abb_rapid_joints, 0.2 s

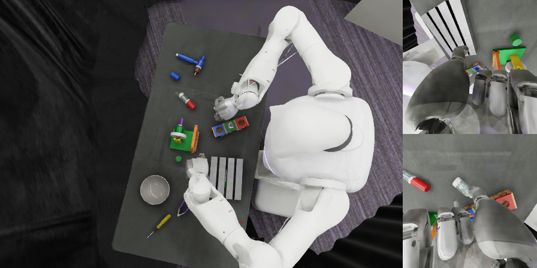R joints 78 -60 -15 121 -142 30 -14, 356 -165 61, 33 -35 -88, -73 -68 -1, 39, tips -53 -65 200, -51 -113 198, -28 -72 101, -7 -73 95, 13 -82 86. L joints 125 -49 -44 100 -107 3 32, 405 140 169, 1 1 -100, 48 -88 0, 67, tips -56 53 199, -54 133 198, -26 75 101, -7 77 96, 12 80 85. Camera 393 244 1402, 3 -20 -98, -99 -14 0
T_ROB_R: MoveAbsJ [78.2,-60.0,-15.4,121.5,-142.1,29.5,-14.3], vmax, fine, tool0;
T_ROB_R: g_MoveTo 38.8;
T_ROB_R: Set_thumb [-53.1,-64.9,199.7];
T_ROB_R: Set_index [-51.1,-113.3,197.7];
T_ROB_R: Set_middle [-28.0,-72.0,101.2];
T_ROB_R: Set_ring [-7.2,-72.9,95.0];
T_ROB_R: Set_little [13.4,-81.5,86.3];
T_ROB_L: MoveAbsJ [124.8,-48.9,-43.7,100.4,-107.0,3.4,32.1], vmax, fine, tool0;
T_ROB_L: g_MoveTo 67.4;
T_ROB_L: Set_thumb [-56.0,53.1,198.6];
T_ROB_L: Set_index [-54.4,133.1,198.4];
T_ROB_L: Set_middle [-25.8,75.1,101.1];
T_ROB_L: Set_ring [-6.8,77.4,96.2];
T_ROB_L: Set_little [12.5,80.1,85.4];

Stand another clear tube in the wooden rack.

T_ROB_R: MoveAbsJ [79.0,-59.2,-16.6,120.8,-143.4,30.1,-13.7], vmax, fine, tool0;
T_ROB_R: g_MoveTo 41.9;
T_ROB_R: Set_thumb [-52.7,-65.8,199.5];
T_ROB_R: Set_index [-51.0,-113.2,197.7];
T_ROB_L: g_MoveTo 70.1;
T_ROB_L: Set_thumb [-56.0,53.3,198.6];
T_ROB_L: Set_index [-54.3,132.6,198.4];
